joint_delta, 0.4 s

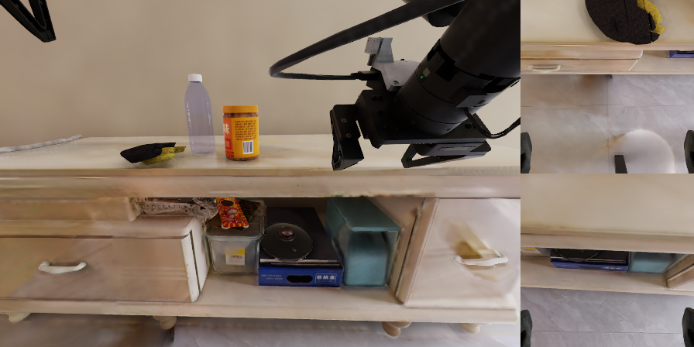R joints 18 64 45 -28 10 10, 311 -151 37, 69 4 -72, 6 -100 0, 98. L joints 13 76 98 -84 5 12, 269 266 188, 47 2 -88, 1 -100 -2, 98. Camera 54 -6 105, 95 3 -32, 3 -100 -2

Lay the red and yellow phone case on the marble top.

R605575380735604573500
